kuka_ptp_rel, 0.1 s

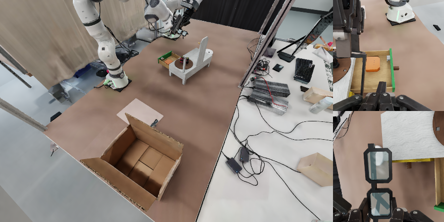R joints 41 -8 23 -137 55 172 31, 315 11 332, 24 66 -71, -23 -67 -70, 40. L joints -37 -16 -5 -141 -58 127 103, 279 98 319, -26 -66 -70, -94 33 3, 0. Camera 853 -1111 864, -31 50 -81, 86 51 -2

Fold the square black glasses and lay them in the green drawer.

R: GRIP(0.0)
L: PTP_REL {A1 -0.33, A2 0.68, A3 -0.39, A4 0.04, A5 -0.72, A6 0.87, A7 0.34}
L: GRIP(0.5)
